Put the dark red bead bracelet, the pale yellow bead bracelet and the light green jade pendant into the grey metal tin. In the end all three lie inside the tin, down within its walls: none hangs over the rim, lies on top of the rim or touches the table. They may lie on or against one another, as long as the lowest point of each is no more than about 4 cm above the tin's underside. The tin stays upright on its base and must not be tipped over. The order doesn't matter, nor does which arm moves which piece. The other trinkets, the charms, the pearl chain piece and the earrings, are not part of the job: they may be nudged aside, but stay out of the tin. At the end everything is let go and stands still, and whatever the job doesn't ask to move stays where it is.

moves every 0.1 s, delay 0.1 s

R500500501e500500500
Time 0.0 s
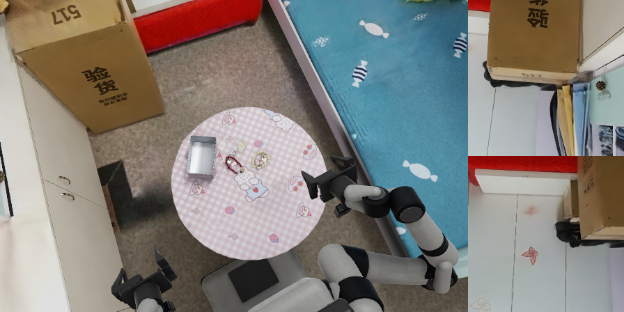C572 R554732317463563569411499454089e629744249 L440731256463562569413504450089e456744155

R501499503e500501501
R503499506499501502500e499502502
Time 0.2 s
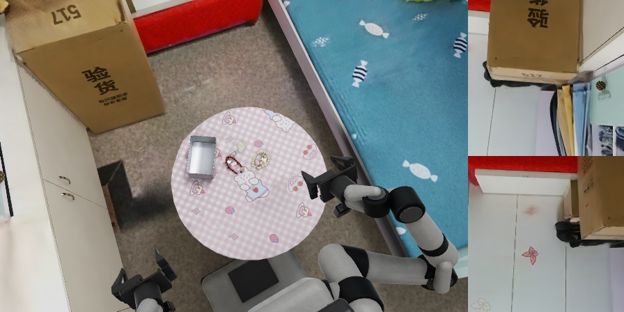C572 R554732318463563568411498454089e629744249 L440731256463562569413504450089e456744155

R505499509499502503500e499503503
R507497513499503504500e499504505
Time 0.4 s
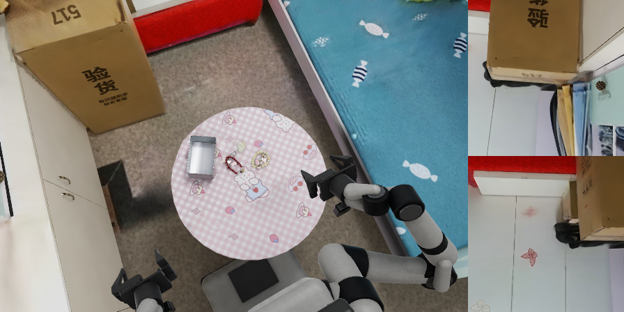C572 R554733319463563568411497454089e628745250 L440731256463562569413504450089e456744155

R508496516498503505500e498504507
R509496518498503505500e498504509
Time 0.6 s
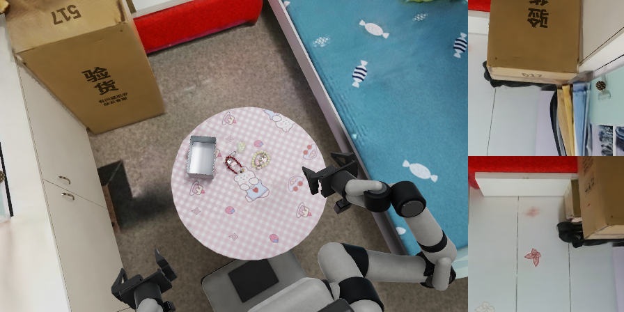C572 R555733322462563567411493456089e628746251 L440731256463562569413504450089e456744155

R510496521498504506500e497505509
R511498523497504506500e496506511
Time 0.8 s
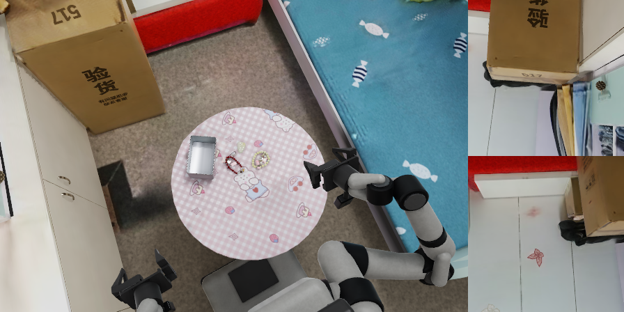C572 R557732326461563567410489457089e627746253 L440731256463562569413504450089e456744155

R511499524497504507500e496507512
R511499526497504507500e495507513
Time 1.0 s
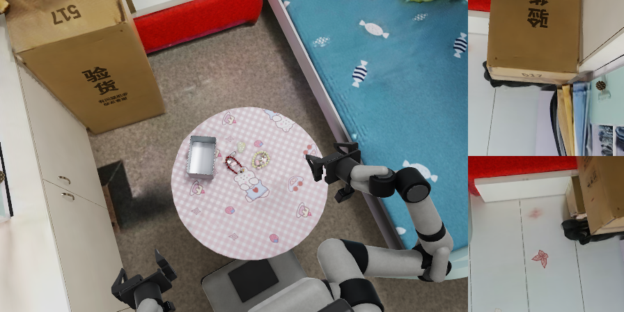C572 R558733331459563566410484460089e627748256 L440731256463562569413504450089e456744155

R508501526496503507500e494506515
R506503527495503507500e493506517
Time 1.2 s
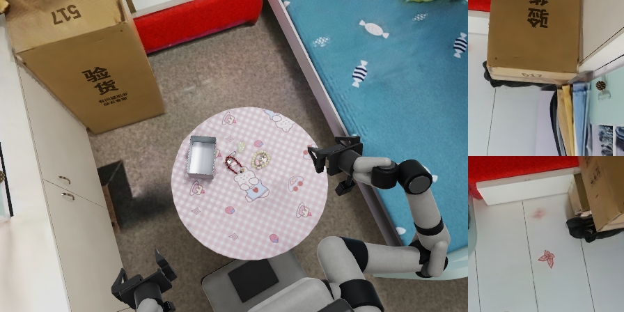C572 R559734337456564564410476463089e625749260 L440731256463562569413504450089e456744155

R504505527495503507500e493506518
R503507528495503506500e492506518
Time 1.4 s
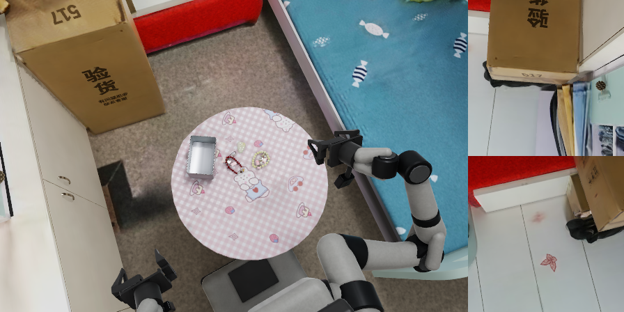C572 R560735341455564562411472464089e624750263 L440731256463562569413504450089e456744155

R500509528494502506500e491505520
R495511527494501505500e489504521
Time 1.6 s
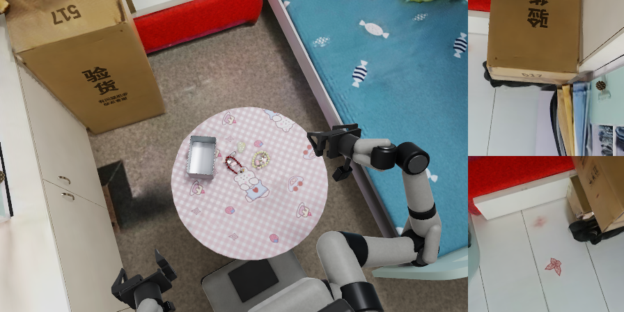C572 R559738346452565559412466467089e622751267 L440731256463562569413504450089e456744155

R492512526494500505500e488503522
R486513523493499504500e487502523
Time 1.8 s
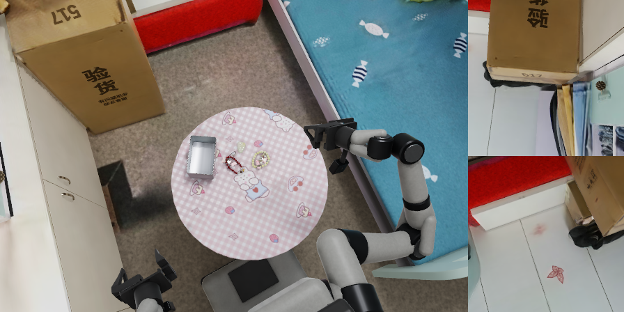C572 R557741351450567556413462468089e620752271 L440731256463562569413504450089e456744155

R482515521492498503500e486500523
R477516519493497502500e485498523
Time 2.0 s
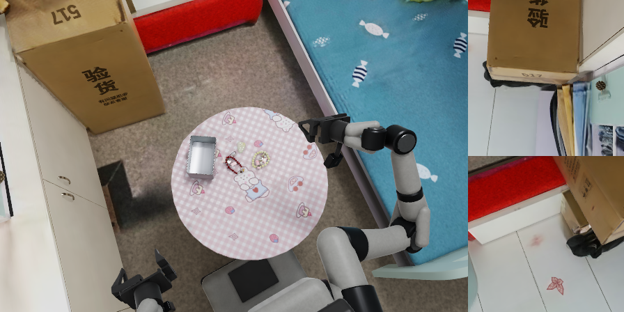C572 R552745355447569550415458469089e617752276 L440731256463562569413504450089e456744155

R474516517493496501500e484497523
R469517512493494500500e483496523
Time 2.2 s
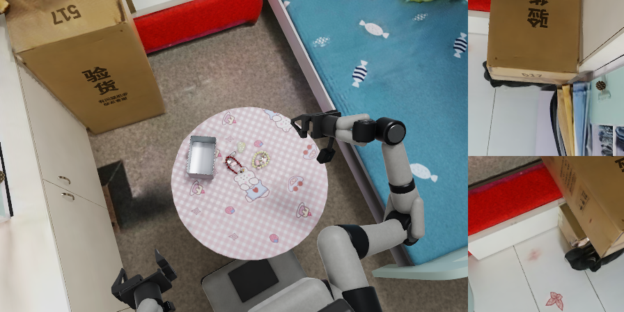C572 R547750359446572544416456469089e614752280 L440731256463562569413504450089e456744155

R466516508494493498500e482494523
R464517504494493497500e482493522
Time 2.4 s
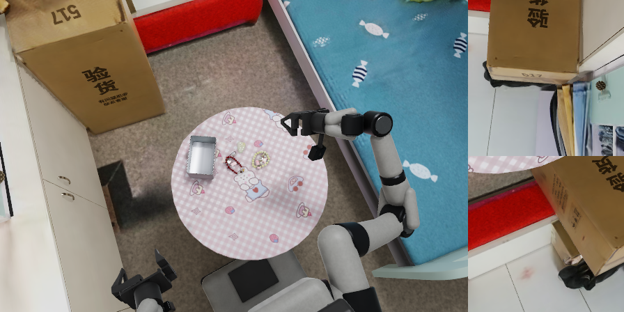C572 R539754360444575537417455466089e610750285 L440731256463562569413504450089e456744155

R463517500495493495500e482492521
R464518498496492494500e481490520
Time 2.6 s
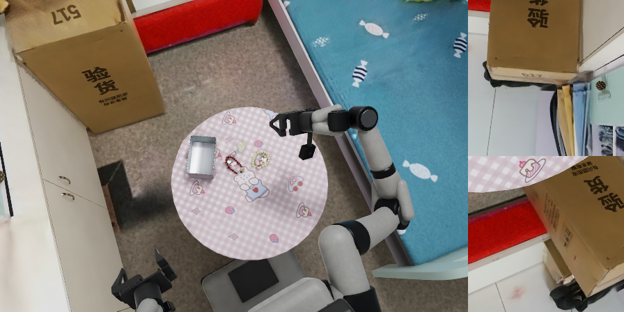C572 R531759359445578530418456463089e607749289 L440731256463562569413504450089e456744155

R464517494496491493500e481489519
R465517491497491492500e481487518
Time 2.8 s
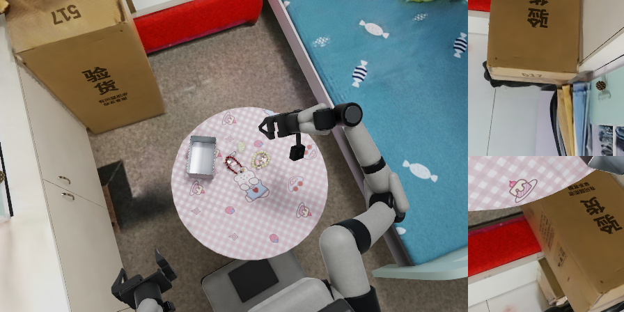C572 R523763357447582523418459459089e603747293 L440731256463562569413504450089e456744155

R467517488498490491500e482486516
R471517487499491490500e482485515
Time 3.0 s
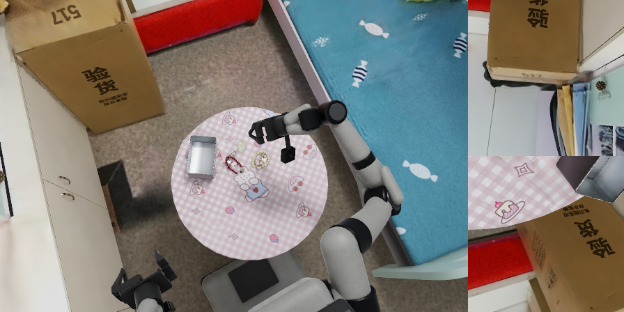C572 R514769353453587517419465452089e598743297 L440731256463562569413504450089e456744155

R474517485500491490500e483485513
R478517485501491489500e483485512
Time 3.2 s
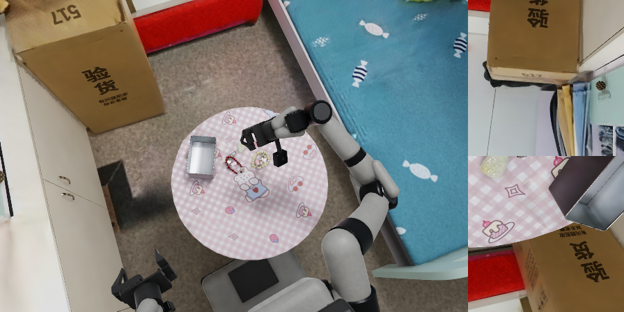C572 R510772350457589514420470447089e596741299 L440731256463562569413504450089e456744155

R483517486501491489500e483485511
R486516486502491489500e484485509
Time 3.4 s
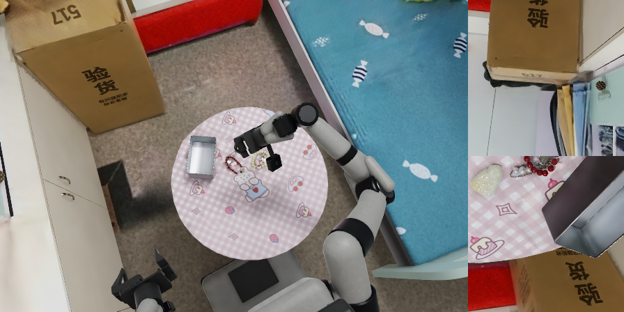C572 R506776346463592511422476442089e593738301 L440731256463562569413504450089e456744155

R490515487503492488500e486485508
R493514488503492489500e487485507
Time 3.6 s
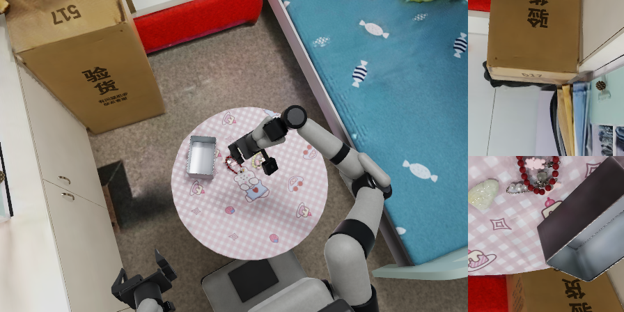C572 R504780343471595510424483437089e590735303 L440731256463562569413504450089e456744155

R497513491504493489500e488486505
R499512492503494490500e490488504
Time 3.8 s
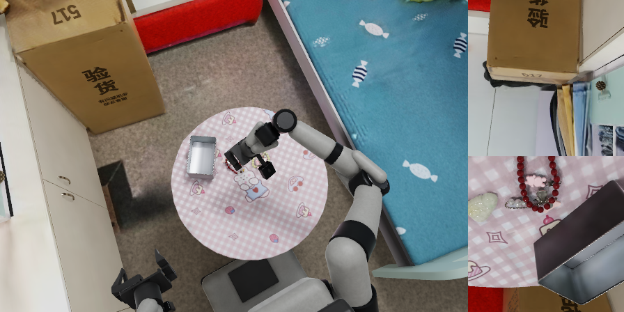C572 R503783340478597512427491432089e587732304 L440731256463562569413504450089e456744155

R500511493503494491500e490489503
R503510496504495492500e492490503
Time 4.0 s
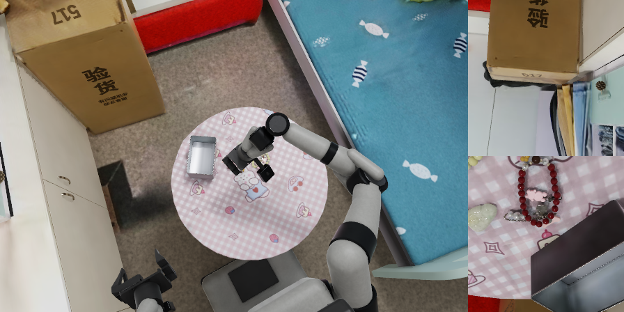C572 R503785338483598512430497429089e585730305 L440731256463562569413504450089e456744155

R503508497503496493500e494492502
R503506498502497495500e495494501
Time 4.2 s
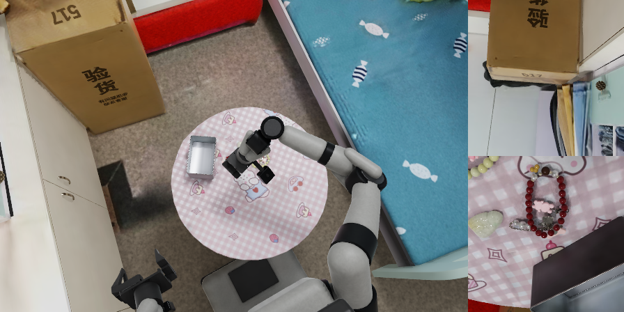C572 R504787337488598514432502427089e584728305 L440731256463562569413504450089e456744155

R502504499501498496500e496496501
R502503500e498497501
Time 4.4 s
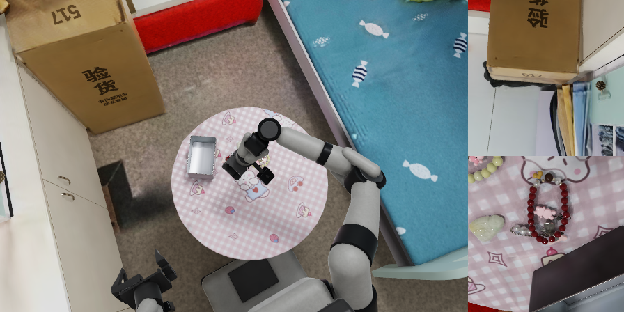C572 R504788337490598515434505425089e583727305 L440731256463562569413504450089e456744155

R501502501e499499500
hold
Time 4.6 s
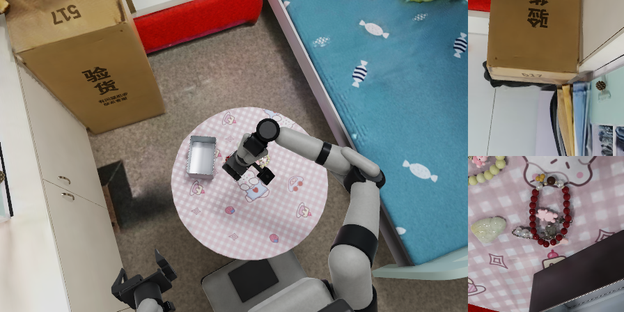C572 R504788337491598515434505425089e583727305 L440731256463562569413504450089e456744155

R501502500
R501502500
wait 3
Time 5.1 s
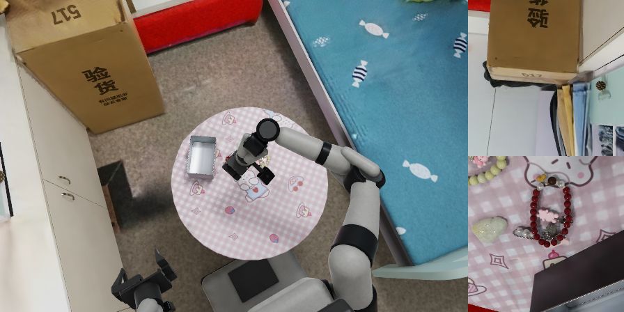C572 R504788337491598515434506425089e583727305 L440731256463562569413504450089e456744155

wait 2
R501509501501503501487
R502518503501505502487
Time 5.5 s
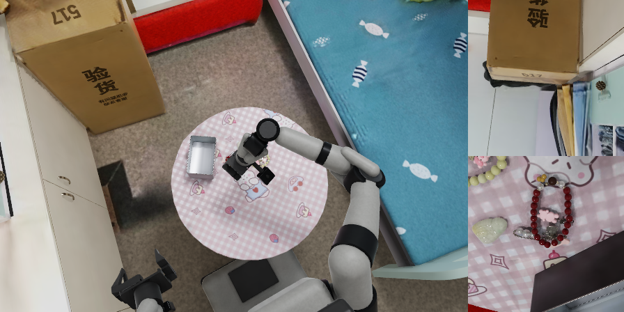C572 R504790338491598517432506427079e583729305 L440731256463562569413504450089e456744155

R504531502501508504466
R503535503501510506474
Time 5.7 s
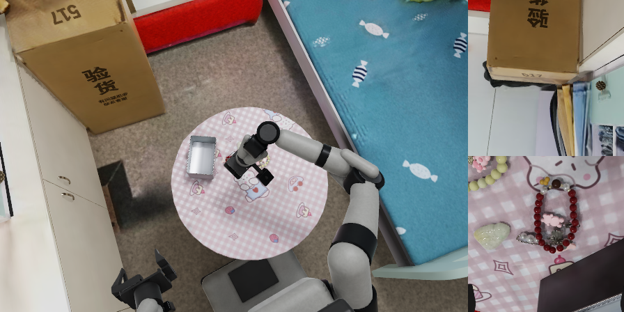C572 R504794338490598518429505430063e585733304 L440731256463562569413504450089e456744155

R505528501500507504486
R505524501499506503473
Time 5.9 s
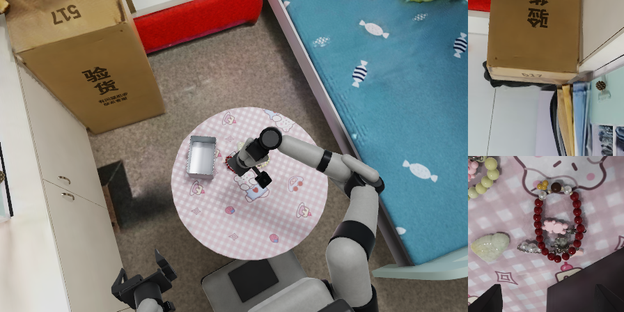C572 R506802338488598518425503434047e586738302 L440731256463562569413504450089e456744155

R502519504501506504473
R502517504501505504485
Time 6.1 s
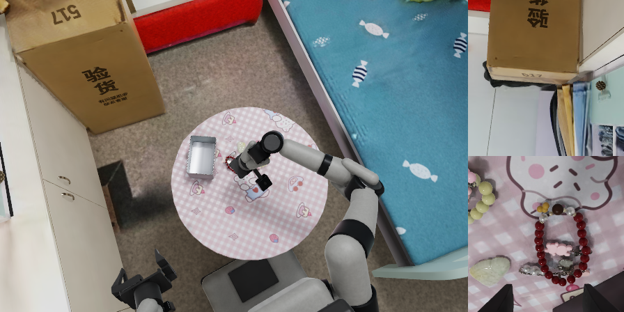C572 R505805340487597520422502438019e587741301 L440731256463562569413504450089e456744155

R503517500500504503500
R503512501500504502500
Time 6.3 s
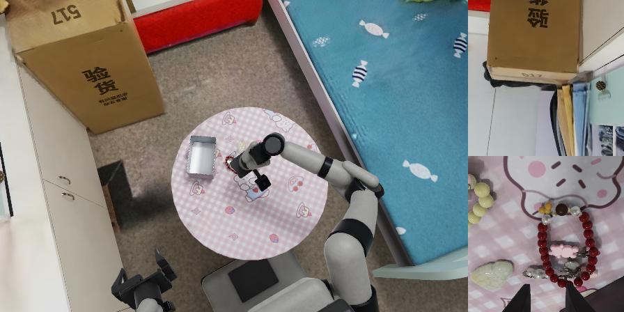C572 R506809340486597520420501440019e588743300 L440731256463562569413504450089e456744155

R500507502
R499506503
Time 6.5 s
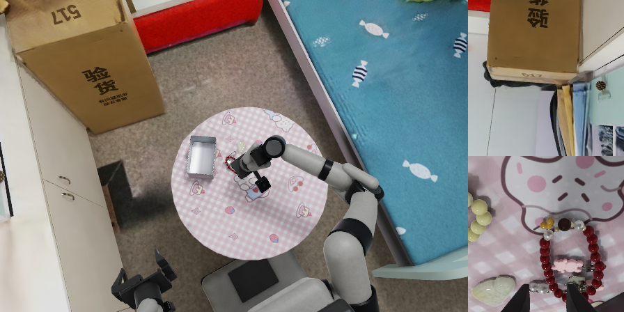C572 R506811340486597521419500442019e589745299 L440731256463562569413504450089e456744155

R498506503
R498506501
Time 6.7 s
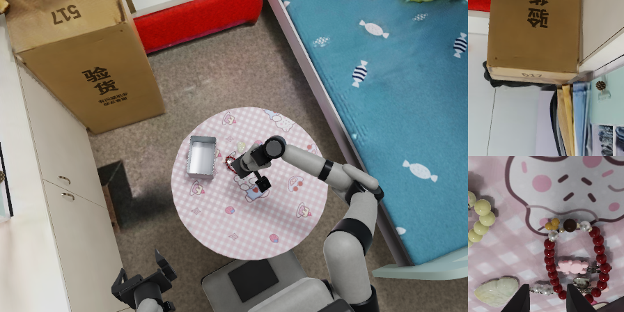C572 R506812341485597521419501442019e588746299 L440731256463562569413504450089e456744155

R498507501
R498507502
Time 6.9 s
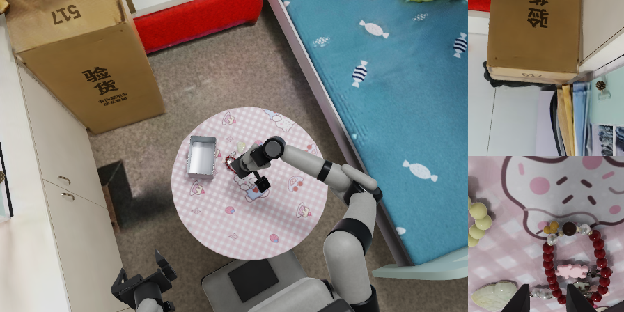C572 R506813341485597521419501442019e588746299 L440731256463562569413504450089e456744155

R498504501
hold
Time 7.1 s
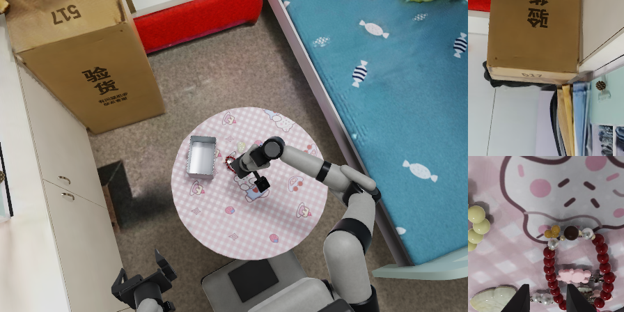C572 R506815341485597521419500442019e587747299 L440731256463562569413504450089e456744155

hold
hold
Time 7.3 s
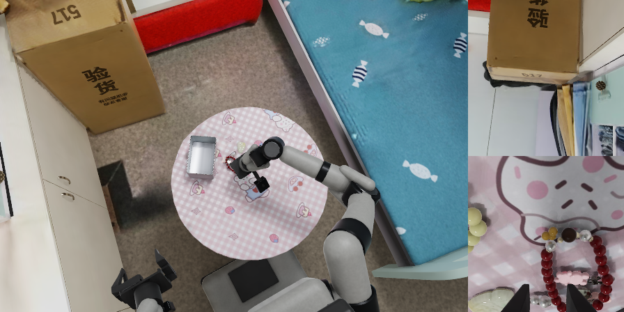C572 R506815341485597521419500442019e587747299 L440731256463562569413504450089e456744155

hold
hold
hold
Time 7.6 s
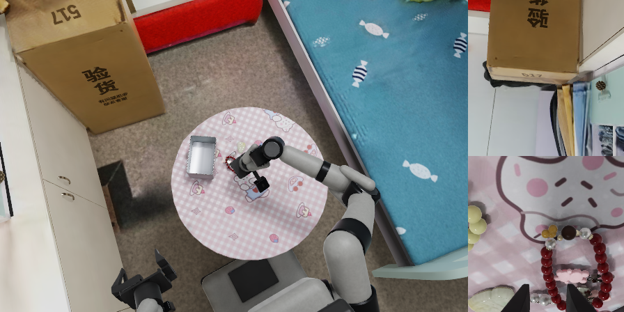C572 R506814341485597521419500442019e587747299 L440731256463562569413504450089e456744155

hold
R499506502
R498513504
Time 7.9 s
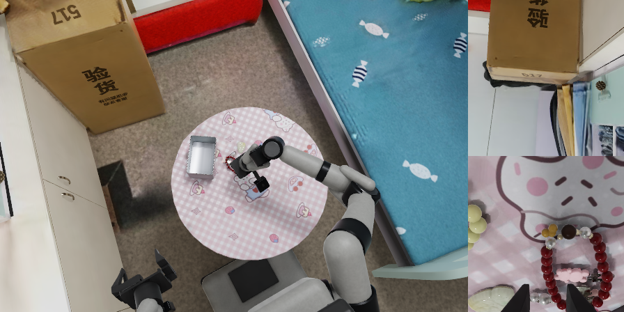C572 R505815342484596522419500442019e586748299 L440731256463562569413504450089e456744155

R498516502
R498514500
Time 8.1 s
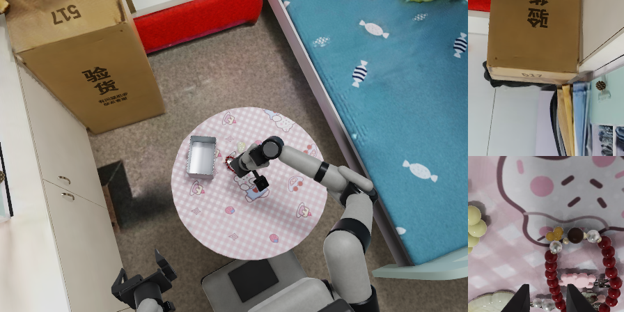C572 R505818343485596522419500442019e585749298 L440731256463562569413504450089e456744155

R498510501
R498508502
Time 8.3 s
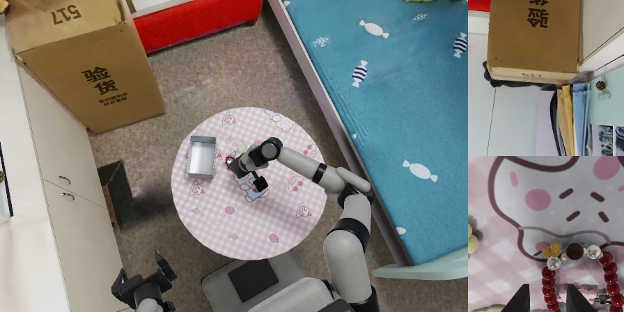C572 R505820343485596521419500442019e584751298 L440731256463562569413504450089e456744155

R498507502
R498506501
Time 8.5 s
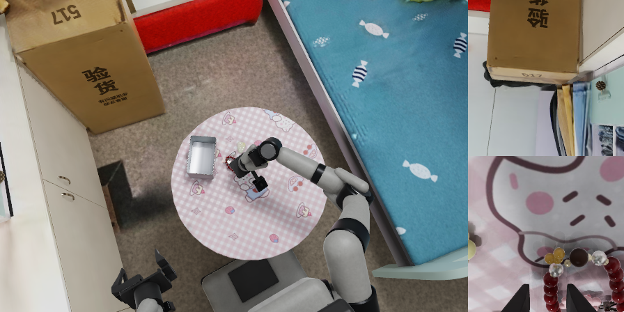C572 R504822344485596521419500442019e583752298 L440731256463562569413504450089e456744155

R499504500
R500504500
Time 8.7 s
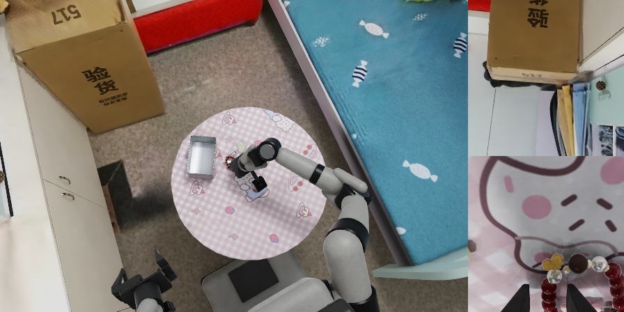C572 R504823344485596521419500442019e583752298 L440731256463562569413504450089e456744155

R500503500
R500502500
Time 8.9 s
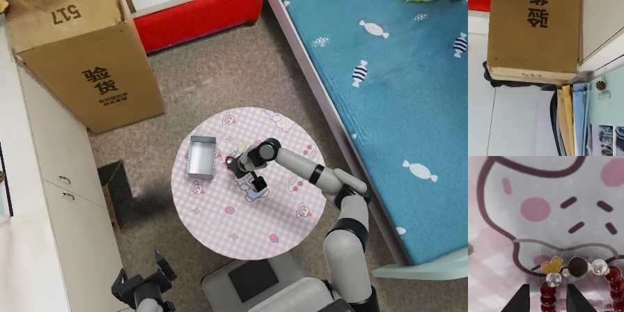C572 R504823344485596521419500442019e583752298 L440731256463562569413504450089e456744155

R500501500500500500482
R500501501500500500482
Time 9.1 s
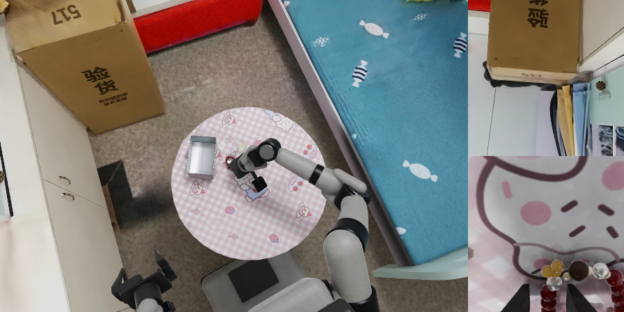C572 R504823344484596521419500442006e583752298 L440731256463562569413504450089e456744155

R500501501500500500493
R501501500
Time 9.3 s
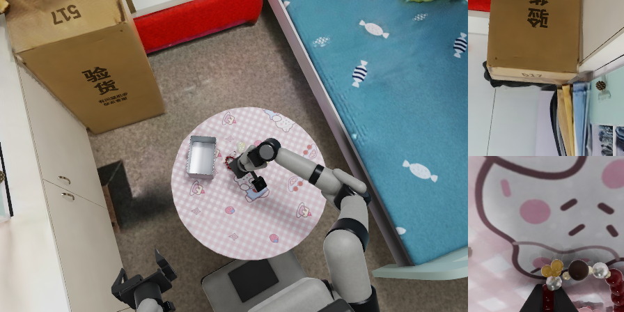C572 R504823344484596521419500442005e583752298 L440731256463562569413504450089e456744155

R501500500
hold
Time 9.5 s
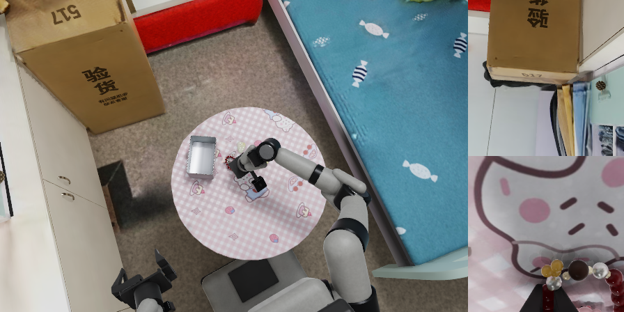C572 R504823344484596521419500442005e582752298 L440731256463562569413504450089e456744155

R501493500
R501486500
R501477501
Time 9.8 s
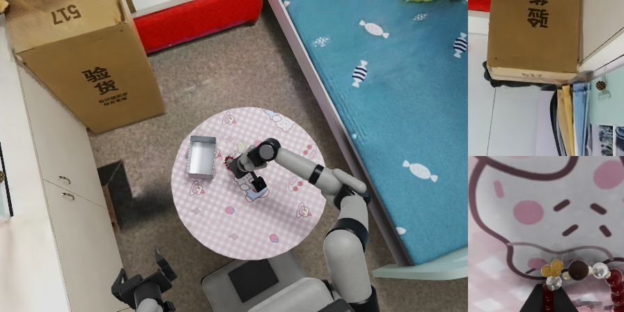C572 R504823342484597519419498442005e583752298 L440731256463562569413504450089e456744155

R501469504
R500469504
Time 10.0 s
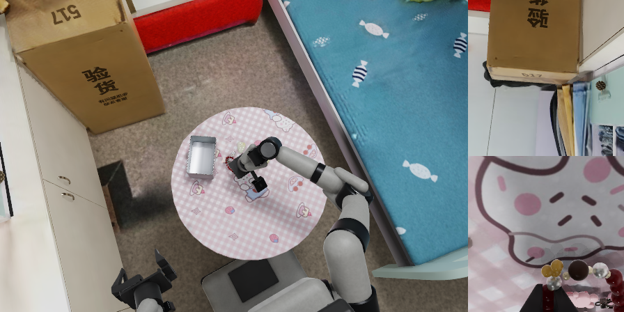C572 R504817343484597519419498442005e584749299 L440731256463562569413504450089e456744155

R502473503
R503485503
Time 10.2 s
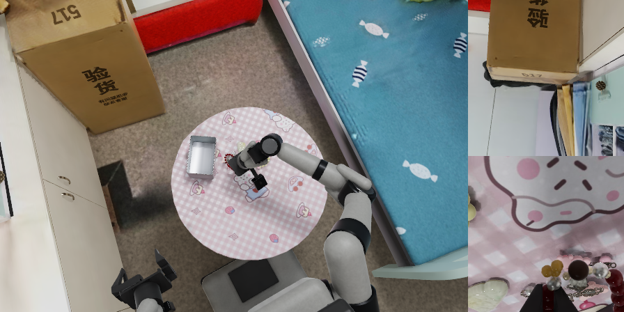C572 R504812343484597520419498442005e585747300 L440731256463562569413504450089e456744155

R502493503
R501498501
